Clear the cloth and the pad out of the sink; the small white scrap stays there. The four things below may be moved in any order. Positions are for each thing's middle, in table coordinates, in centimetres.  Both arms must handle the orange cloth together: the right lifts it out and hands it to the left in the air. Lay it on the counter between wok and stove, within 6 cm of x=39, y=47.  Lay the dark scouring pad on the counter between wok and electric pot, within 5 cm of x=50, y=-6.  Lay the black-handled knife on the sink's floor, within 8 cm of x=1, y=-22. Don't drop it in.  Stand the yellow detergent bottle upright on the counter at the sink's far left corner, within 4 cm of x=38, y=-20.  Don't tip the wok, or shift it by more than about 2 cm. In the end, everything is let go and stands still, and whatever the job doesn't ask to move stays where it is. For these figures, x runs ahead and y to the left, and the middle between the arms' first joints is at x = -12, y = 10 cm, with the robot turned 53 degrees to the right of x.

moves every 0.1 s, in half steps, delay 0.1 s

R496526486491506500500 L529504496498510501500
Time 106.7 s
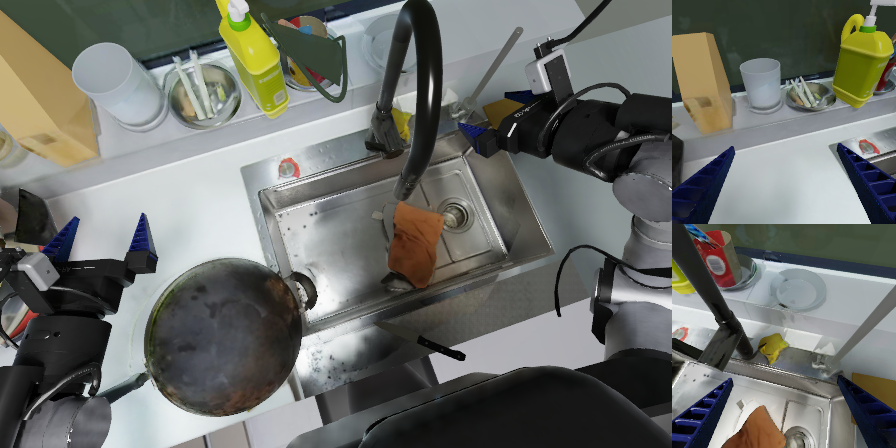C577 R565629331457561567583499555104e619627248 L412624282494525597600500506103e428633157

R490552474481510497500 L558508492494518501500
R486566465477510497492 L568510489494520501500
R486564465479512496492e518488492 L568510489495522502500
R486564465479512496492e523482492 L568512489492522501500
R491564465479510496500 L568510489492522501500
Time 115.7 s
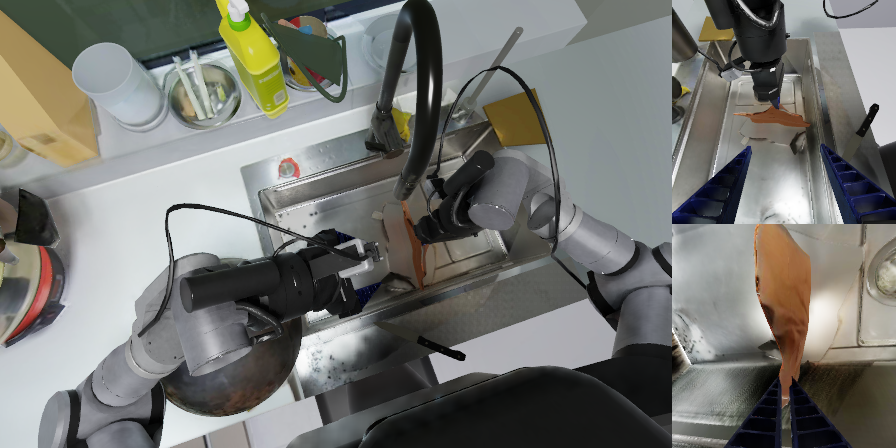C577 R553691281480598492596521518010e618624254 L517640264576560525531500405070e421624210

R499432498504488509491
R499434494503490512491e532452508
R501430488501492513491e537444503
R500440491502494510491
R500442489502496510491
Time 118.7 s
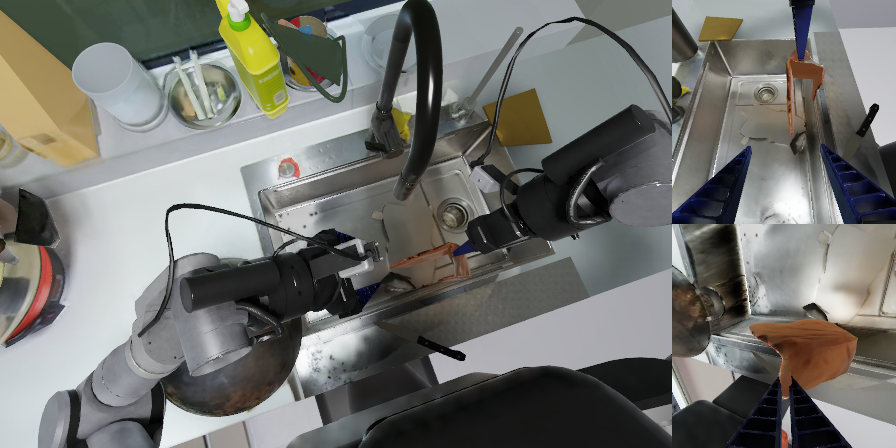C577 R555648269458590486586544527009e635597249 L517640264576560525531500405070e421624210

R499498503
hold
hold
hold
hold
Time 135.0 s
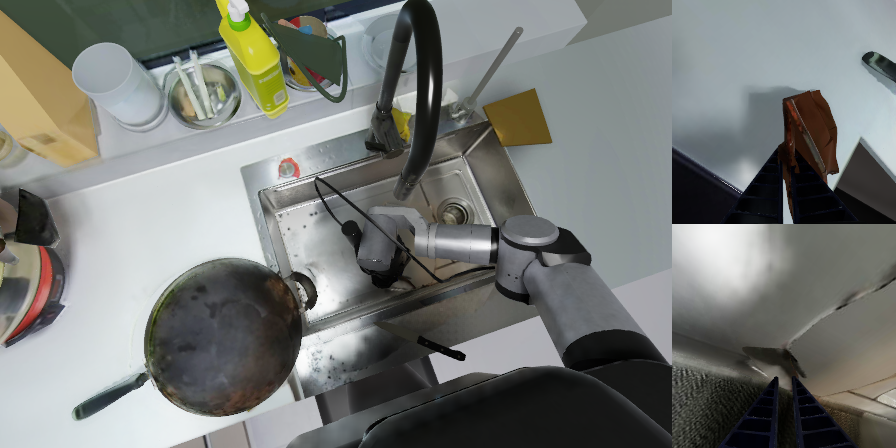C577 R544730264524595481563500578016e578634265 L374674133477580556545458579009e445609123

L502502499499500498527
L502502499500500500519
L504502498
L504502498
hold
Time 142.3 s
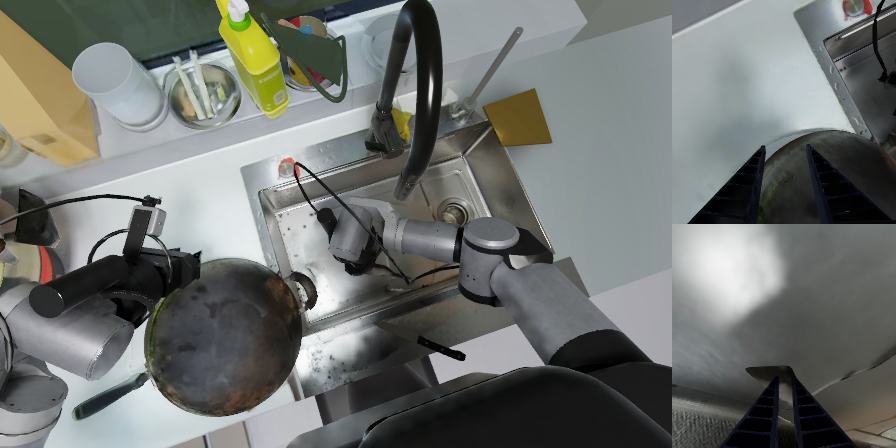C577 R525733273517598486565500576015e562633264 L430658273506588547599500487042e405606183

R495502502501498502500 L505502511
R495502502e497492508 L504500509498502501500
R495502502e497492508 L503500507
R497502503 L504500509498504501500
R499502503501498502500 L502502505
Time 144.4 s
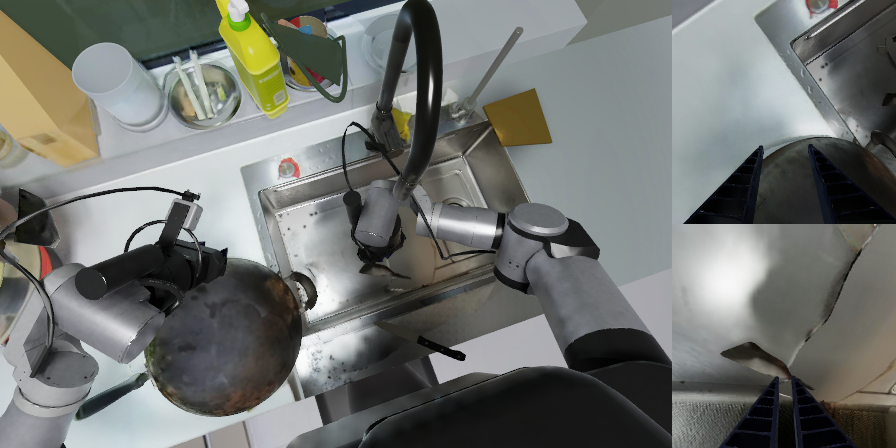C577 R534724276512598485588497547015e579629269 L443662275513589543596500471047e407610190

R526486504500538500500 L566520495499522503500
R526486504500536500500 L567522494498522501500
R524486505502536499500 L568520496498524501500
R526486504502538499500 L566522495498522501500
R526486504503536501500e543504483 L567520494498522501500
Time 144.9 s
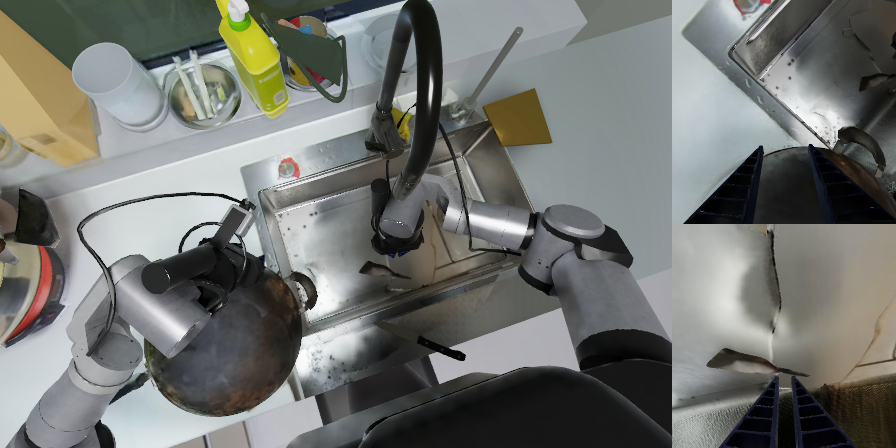C577 R542721278507598484599495513015e590629268 L460668274521590538588500452047e411616198

R527486506503536501500e542504481 L567522492498524501500
R526486504500538500500 L566522495499524503500
R525484506502538499500 L564526495499522503505
R525484506502536499500 L564528495498524501505
R527486506502536499500 L561532494498524501500
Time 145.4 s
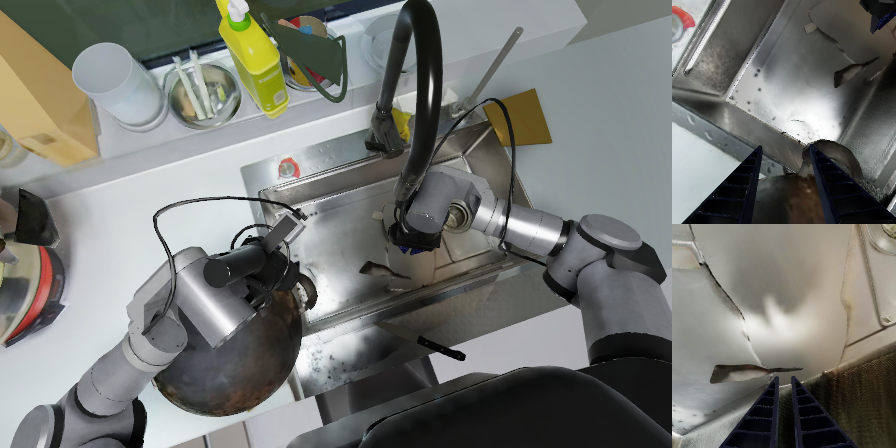C577 R550718279502599484597494478015e601628264 L478674272527591532575501434050e417622206

R527486506502538499500 L560534497500524500500
R526484504501536502500 L558538498500526500500
R524482505501536502500 L556542499498526501500
R523472498499538503500 L553546500498528501500
R520464491498536505500 L548548500500528500500
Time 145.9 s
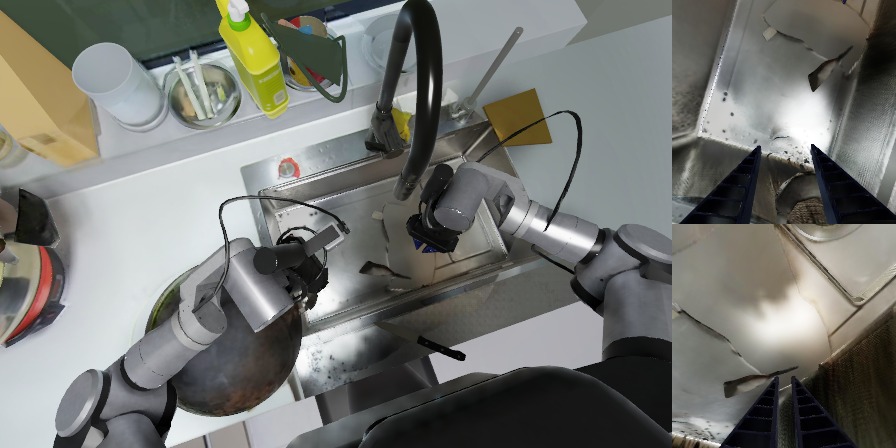C577 R557714281497599486584494446015e612625259 L494684271533592523556500417051e425627213

R519456485497536508500e551486462 L545552502500526500500
R517450479496536511500e553482457 L545554502500528500500
R515442474493532514510 L542552501499526503500
R511436471494530516510 L539550500499526503500
R509458481496520511506 L527532501500516500500
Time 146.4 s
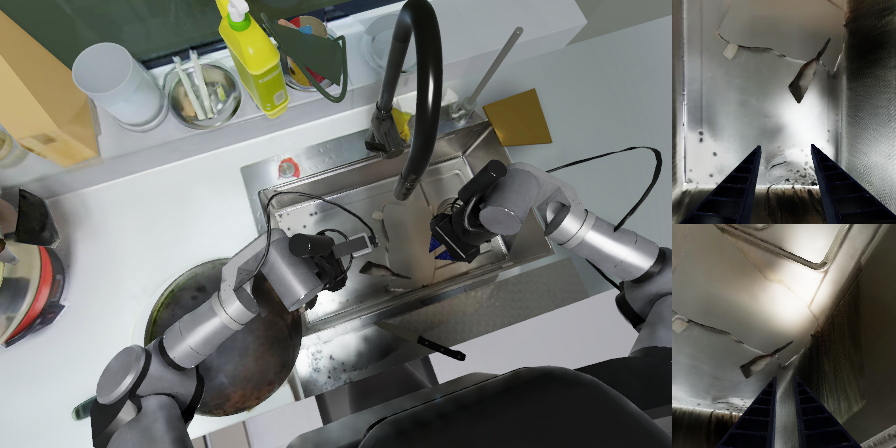C577 R562701275483597484563498422021e625619250 L506698271537592513532500405051e434631218

R505458478496516511507 L523530503500514500500
R504442470493522514507 L532536503500520500500
R506450475494518511500 L529532500500516500500
R506452475494518511508 L527534501500516500500
R508442468494524516507 L534540502500522500500
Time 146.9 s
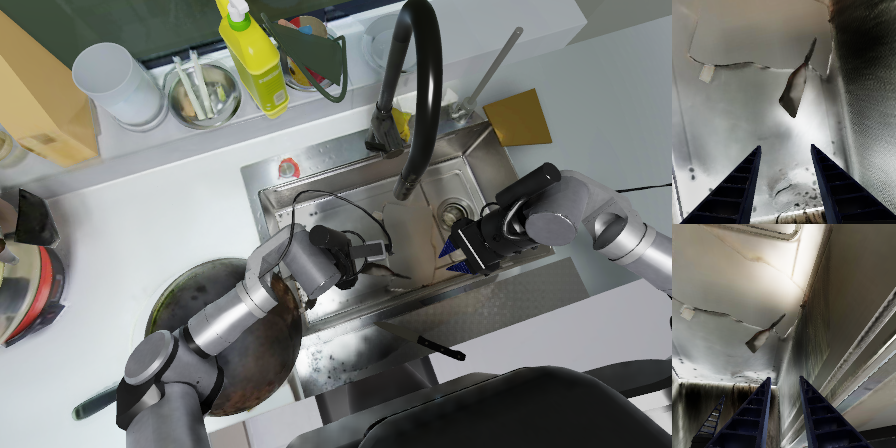C577 R563689269470594483548500412031e635609240 L513707271539592507516500401051e441633222

R508452474496520511500 L527534501500518500500
R510462463496520511506e523472435 L525538502500512500500
R508458450496526515506e524472406 L532548503498514501500
R509472461495518509500 L524534500498510501500
R509484465496514506500 L516532502
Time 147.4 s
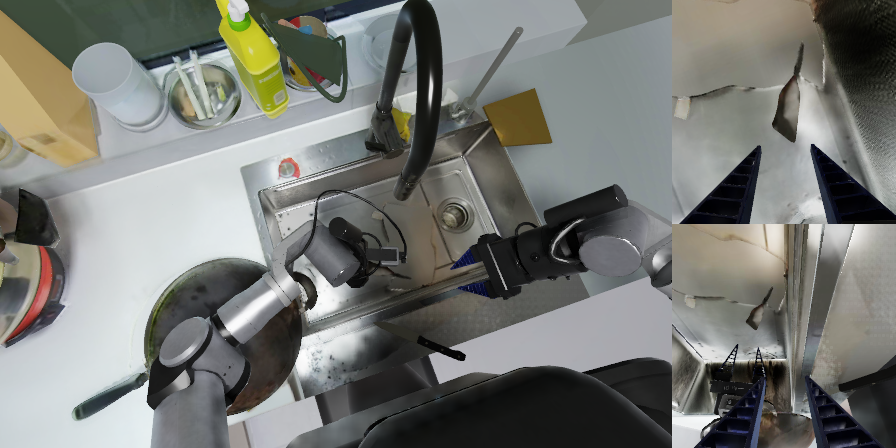C577 R565677259456589487529501404041e642600223 L522717271539592499499500400051e452635226

R507488462499518507500 L521540502500502500500
R508490459499518507500 L522540499
R504494479500510504500 L508522499
R503498481499508503500 L506518499e505492511
R503498481499508503500 L509522500e508490514
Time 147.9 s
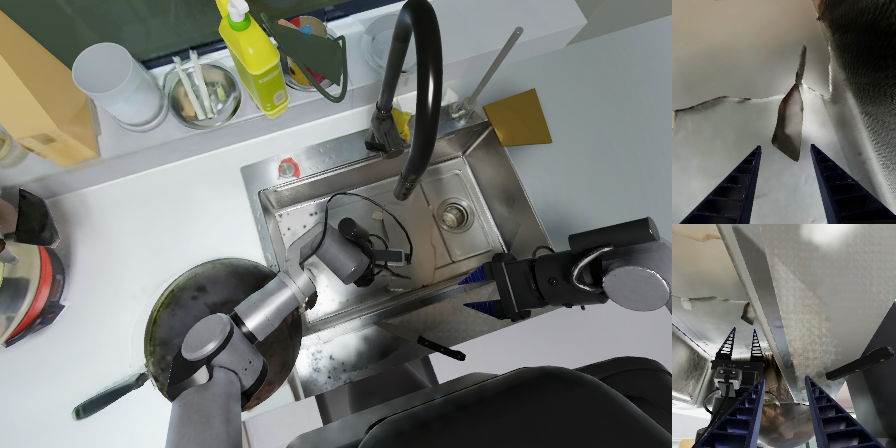C577 R567675251450586492517501401041e643598207 L526724271539592498498499400051e458637227

R504498479499506503500 L506520504
R502498486501506502500 L507516501
R501498488 L507512501
R502498490499504503500 L505510502
R502500490499504503500 L507510501e503490512
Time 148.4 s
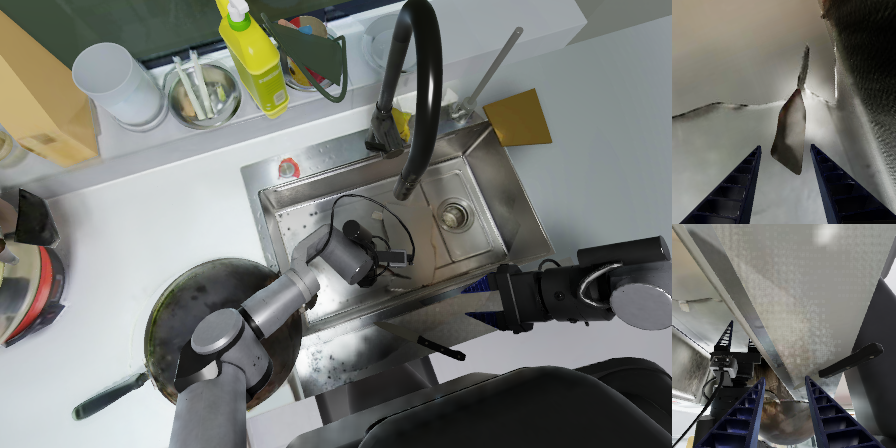C577 R567675247448585494512501401041e641597199 L528728271539592499498499400051e461636229

R502500490500506500500 L506510499e502488514
R502498490 L500510504
R501498493499504503500 L501508502
hold
hold
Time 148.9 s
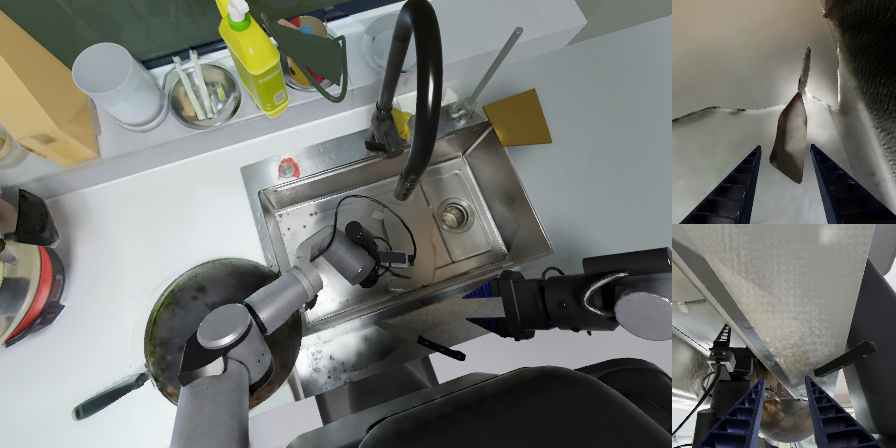C577 R568675244447585496509500400041e640596195 L529731271539592499498499400051e463634230

hold
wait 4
L504504498
L505510496
L504510494500498500500
L500512496
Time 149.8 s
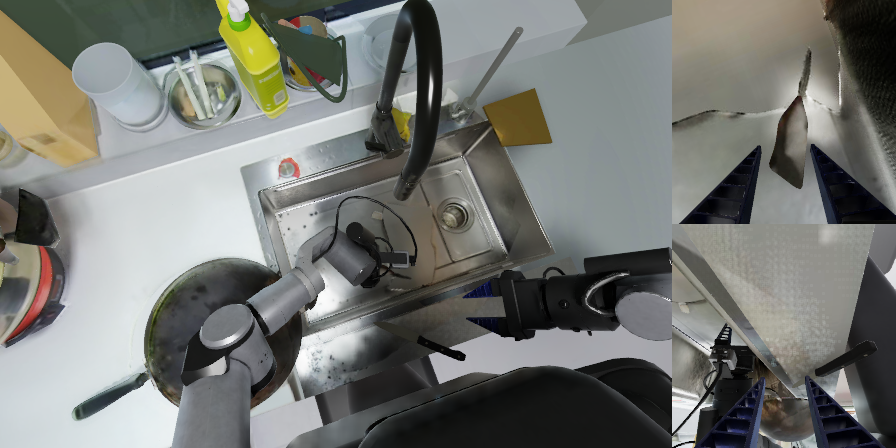C577 R568675244447585496509500400041e640596195 L530732271539592499498500400051e464635230

L501514497
L500512500e506492508
L500506500e500490511
L494504501
L496502500
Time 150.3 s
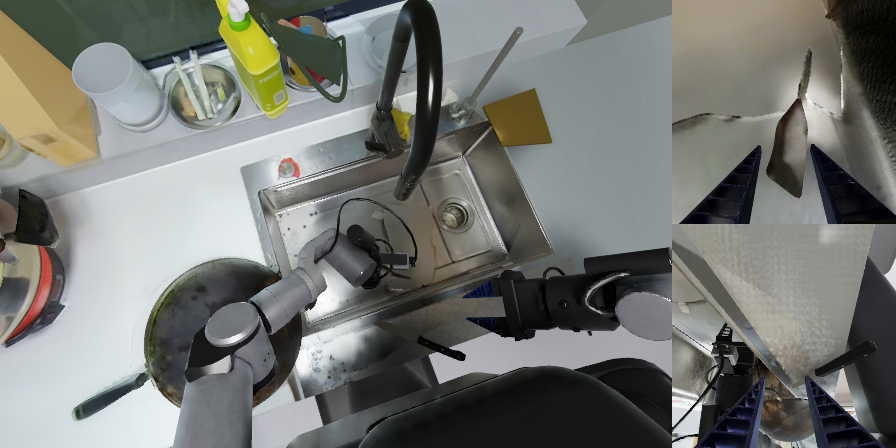C577 R568675244447585496509500400041e640596195 L531734270540592499499500400051e465634231

L496502500
L496502500
L496502500
L496502500
L496502500
L496502500
L496502500
L496502500
L496502500
L496502500
L496504500
L496506500
L496504500501500502470
L495504498501500502470
L494504496499500503483
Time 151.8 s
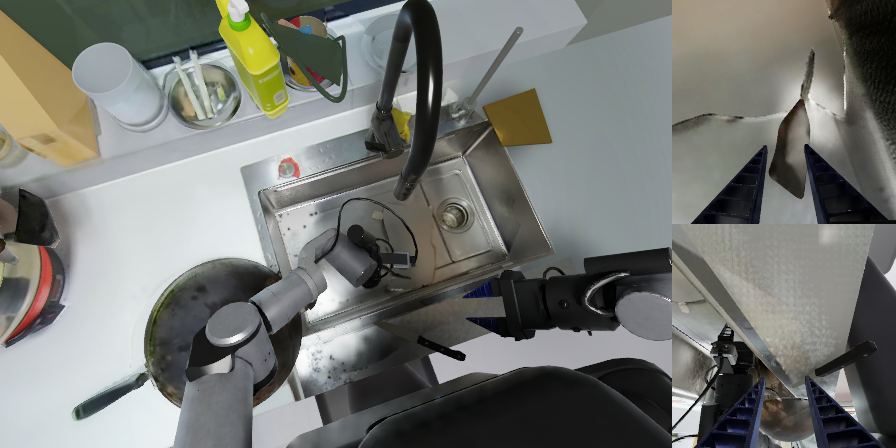C577 R568675244447585496509500400041e640596195 L531734271540592500499500400034e465634231

L495502498498500501493
L497500497500500500493
L497500497500500500493
hold
hold
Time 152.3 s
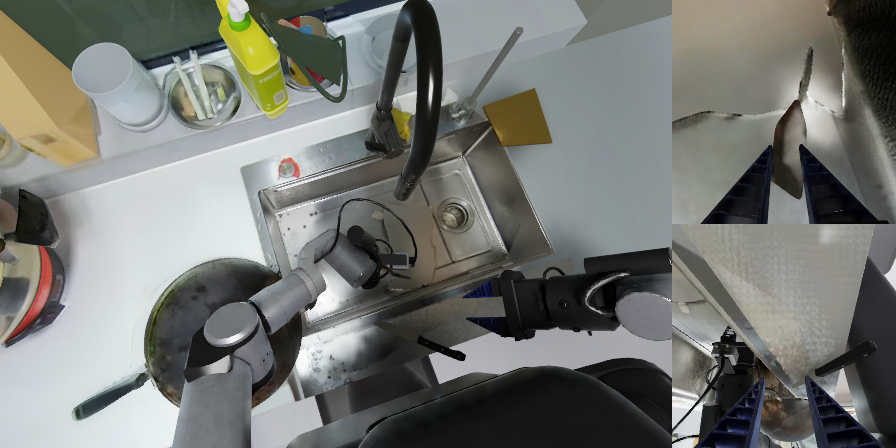C577 R568675244447585496509500400041e640596195 L530734271539592500499501400029e463634231

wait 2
L490472498
L482444499
L477432504
L476430504502500499490
L476444506
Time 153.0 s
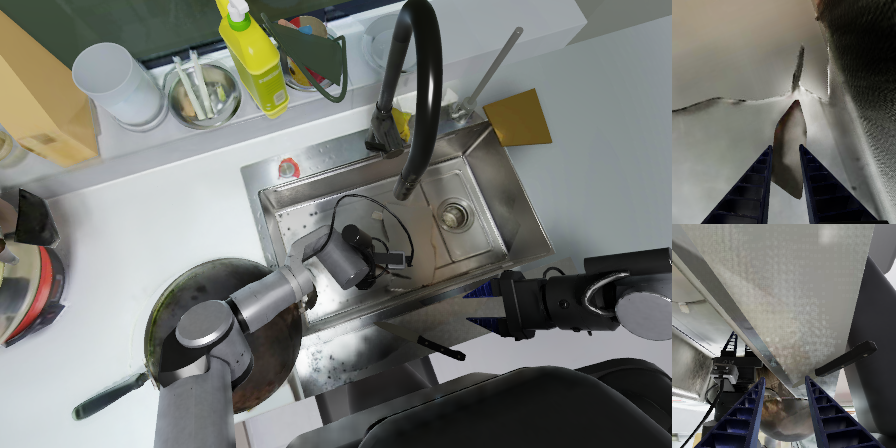C577 R568675244447585496509500400041e640596195 L525724270539592499500499400029e454630232

L475446507502492499490
L467442504502482499504
L462440504502482499500
L464440503501480497490
L459440505502474499490
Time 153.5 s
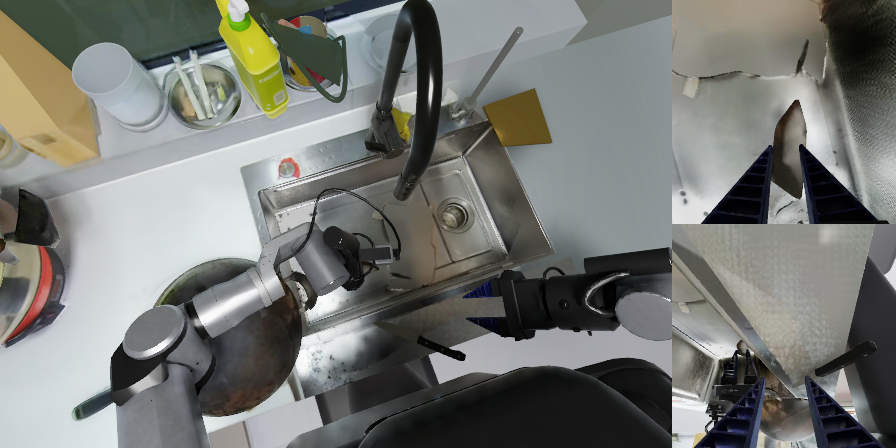C577 R568675244447585496509500400041e640596195 L516710270539592504513499401029e441625230

L467452504502478499490
L468454501501480497490
L459448501502474499504
L464454503502478499500
L468454501501478497490
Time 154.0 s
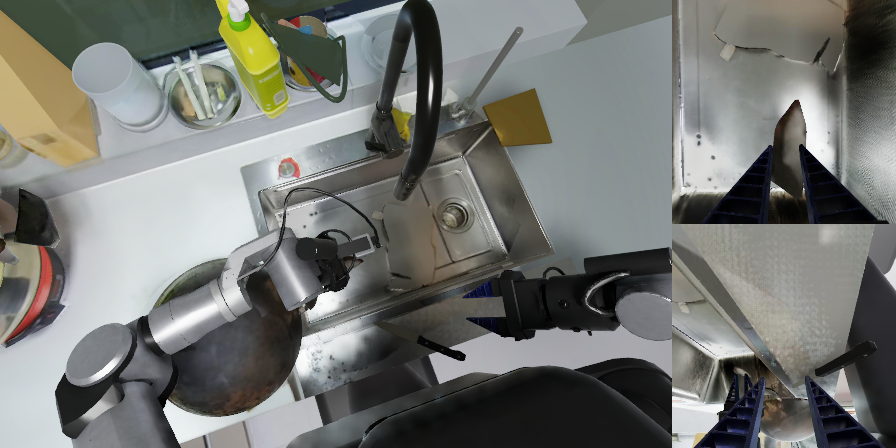C577 R568675244447585496509500400041e640596195 L505697271537592514535500406029e429619225

L458448504502472499490
L464454503502478499490e474490477
L463456506502478499490e476492476
L453454508502472499504
L463462510502478499500
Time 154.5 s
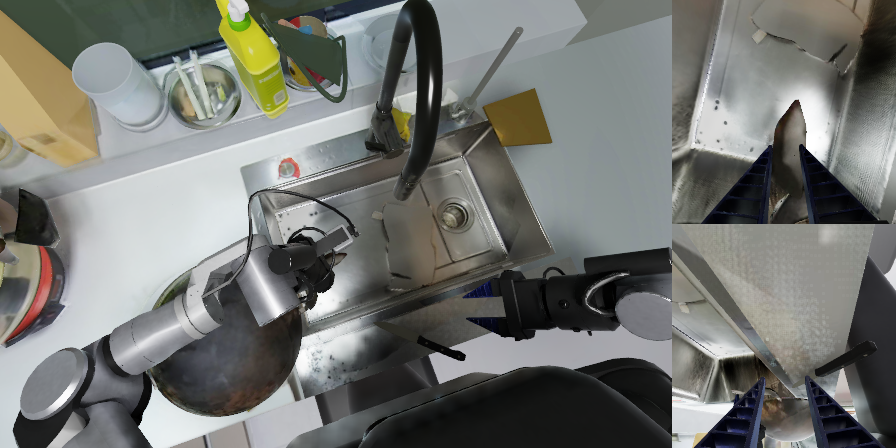C577 R568675244447585496509500400041e640596195 L494686271533592522556500417029e421615219

L461466511502478499490
L448462512502470499490
L461472511502478499490
L464476512502480499490
L451472518502472499504
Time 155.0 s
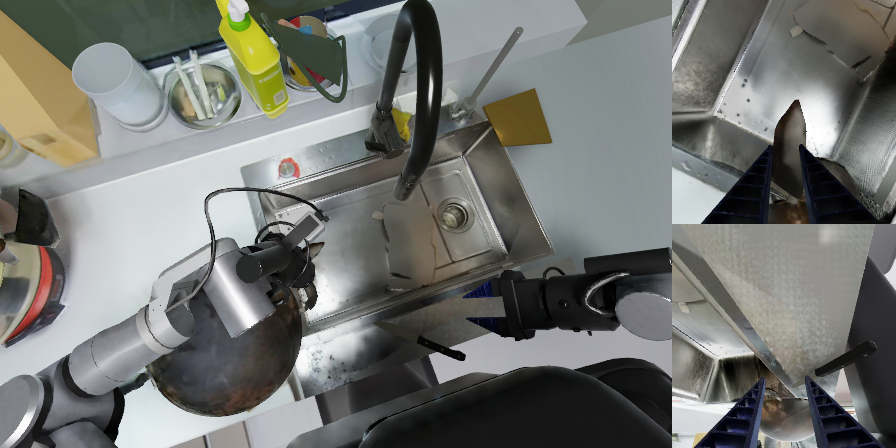C577 R568675244447585496509500400041e640596195 L483678274528591530573500432029e415610214

L441472524504470498500
L441476524504470498490
L440478527502470499490
L439480530502470499490
L437482531504468498504e492500482
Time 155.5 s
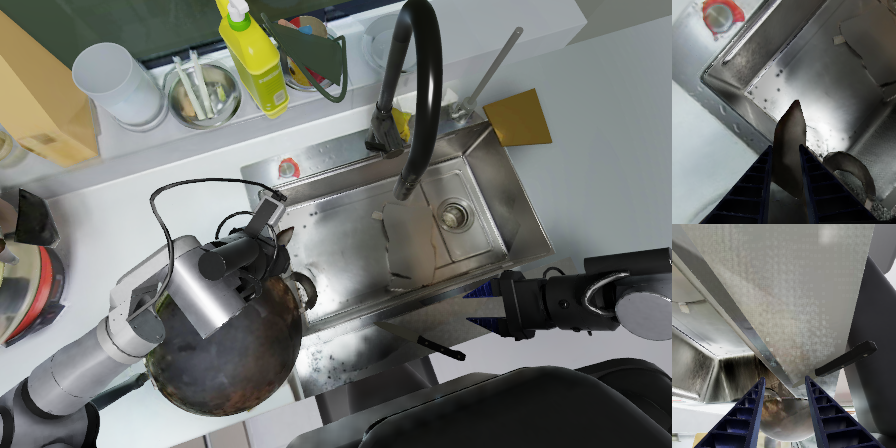C577 R568675244447585496509500400041e640596195 L468672280519590538589500454029e410606209

L438484528504468498500e494504483
L435484527502468499490
L434484528503468501490
L433488526503466501490
L434490523502466499490
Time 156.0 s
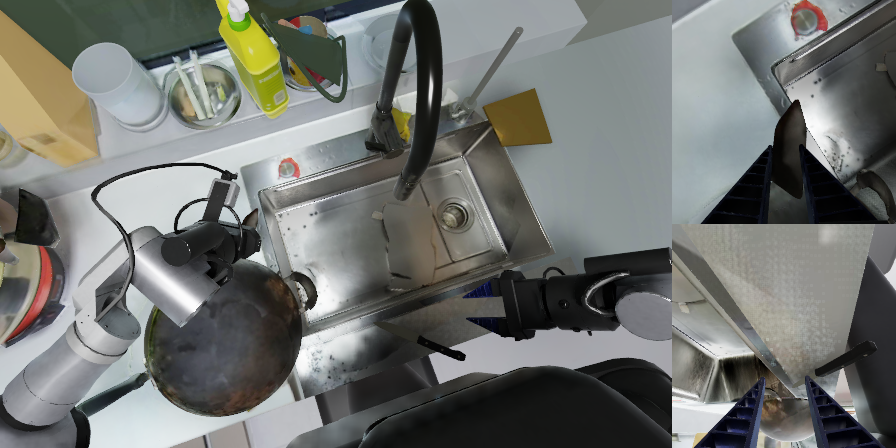C577 R568675244447585496509500400041e640596195 L452668287508589544598500482029e408605206

L430494520502464499504
L429496519503462501500
L431500513502462499490
L431502511502464499490
R503500481501506502500 L429508508500462500490
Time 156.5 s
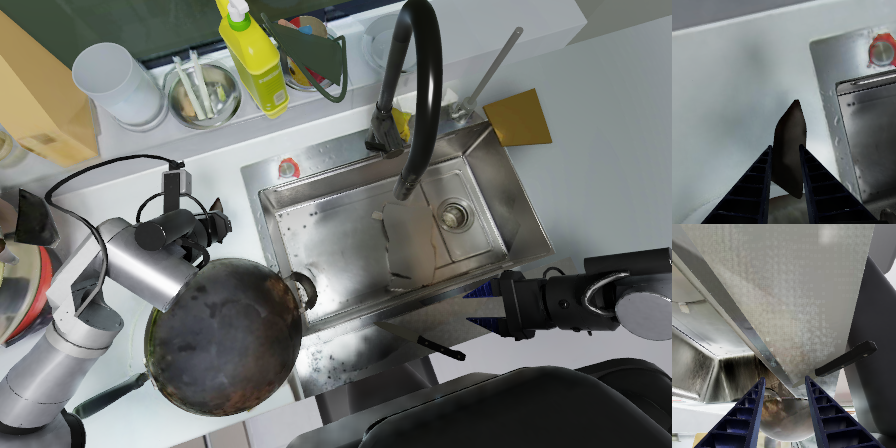C577 R568675244447585496509500400041e639596193 L434668291493589546599500515029e408604204

R505502463500514504500 L434512505498462501490e505518502
R504504454497520503500 L437516502497464499504e508520503
R504502454497520503500 L440518498499462498500
R501502453496520506500 L437520497500462500490
R499504454496522506500 L442522498499464498490
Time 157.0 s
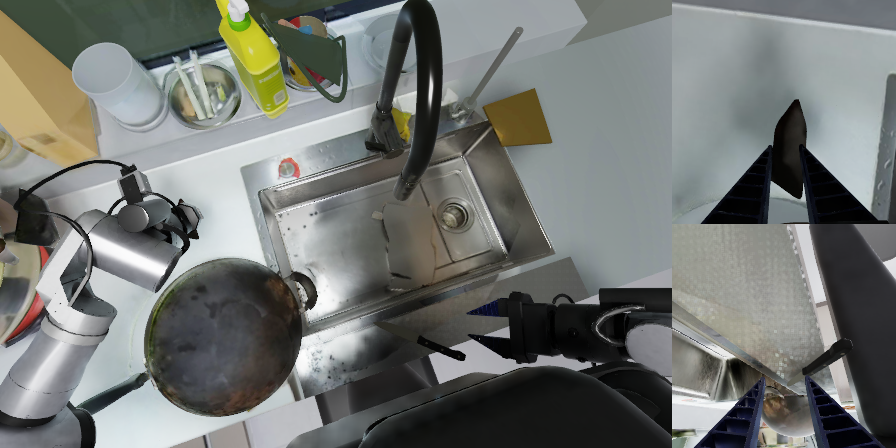C577 R569676235444583503495500400041e632592178 L417671291478589540588500548029e409607205

R494504457496524506500 L437520496499462498490
R488504459494524507500 L437520497499462498490
R488504464494522505500 L446524496497470499490
R490504472495520504500 L458522495497480499490
R492504477497516503500 L467518495499486498504
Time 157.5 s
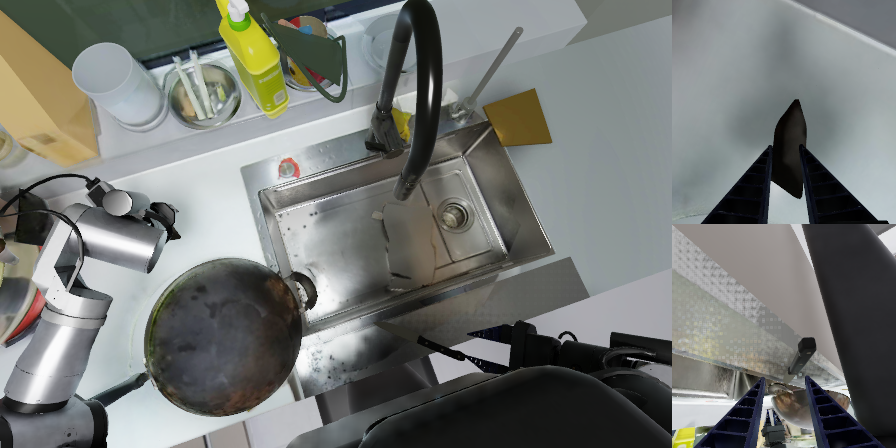C577 R567677225441580512475496403041e619586163 L402678289469590529569500572029e411609207

R496502486496508502500 L482510499502492499490
R495502489496506502500 L487510499499494498493
R495502489498508501500 L487512499499496498493
R495502489498508501500 L487510499501496497493
R496502491499506503500 L489510500
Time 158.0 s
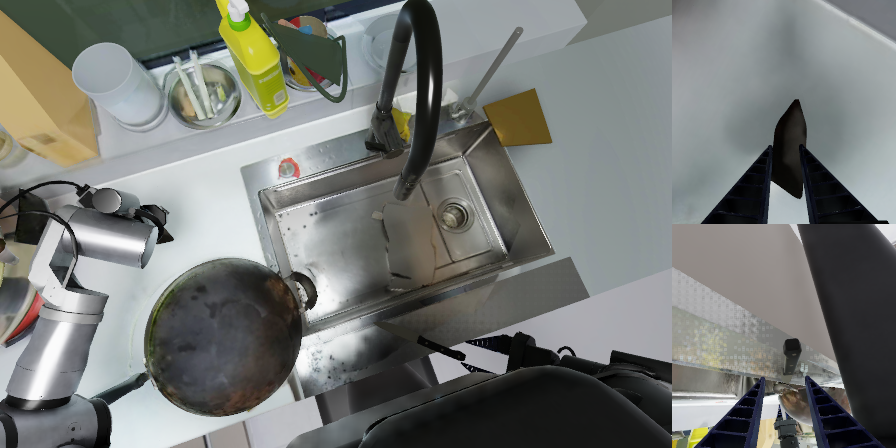C577 R566677222441579515467493406041e613584159 L396681288468591526564500577029e411610207

R497500493499504503500 L491508500500498500490
R499502492498504501500 L493506499500496500490
R497502493498504501500 L494508501
R498502495498504501500 L493508499
R498502495498504501500 L493508499499498498490
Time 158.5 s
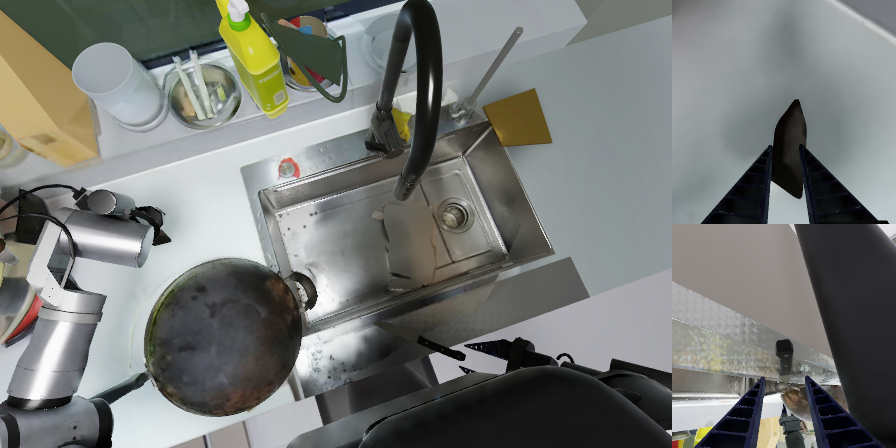C577 R565678220440578517463492407041e610583157 L394684287468591526562500578029e411611207

R498500496e485500491 L496504500
R501500497e488500492
L502498505502500499504
L502498505
L504498505502500499490
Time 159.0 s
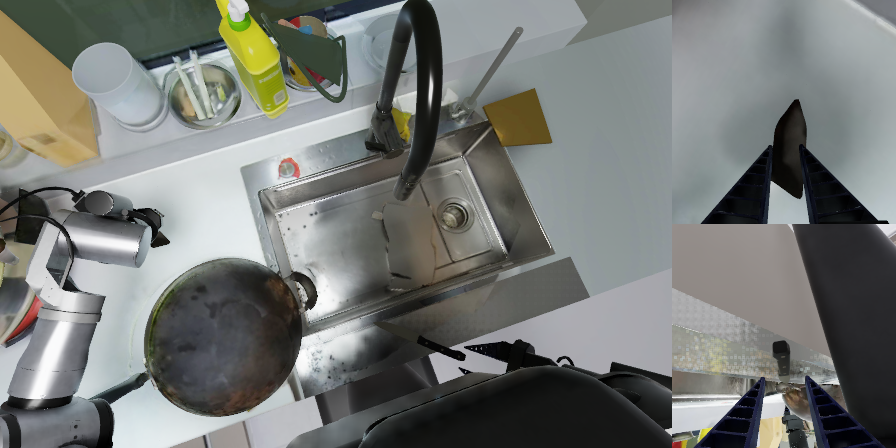C577 R565678220440578517462491408041e609583156 L393685287468591524562501579029e411611207

L504498505
L502498505
L502498505
L502498505
L502498504
L502498504
L502498504
L502498504
L502498504
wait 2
L501498502500500500504
L500498500500500500520
L500500500500500500520
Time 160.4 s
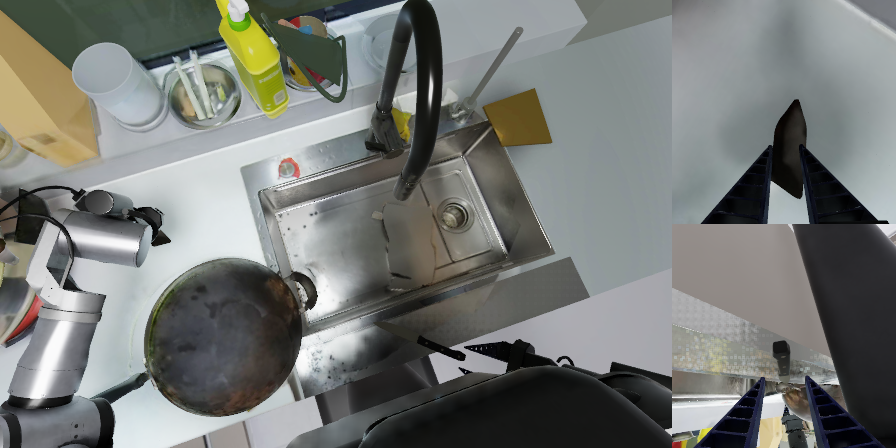C577 R565678220440578517462491408041e609583156 L393684287468591525562500579032e411611207

L499500498500500500512
hold
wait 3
L509480496
L521456493
L526444495
